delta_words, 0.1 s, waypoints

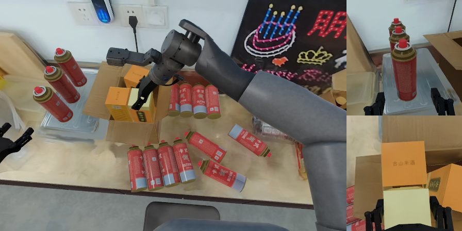R -119 534 352, -54 84 5, 9 0 100, 71. L -479 548 243, 21 20 96, 98 0 -21, 71. Camera 837, 0 88 47, 100 0 0

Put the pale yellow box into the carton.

R right 7 up 29 near 2 tipaway 0 open 1 L away 1 tipaway 0 open 1
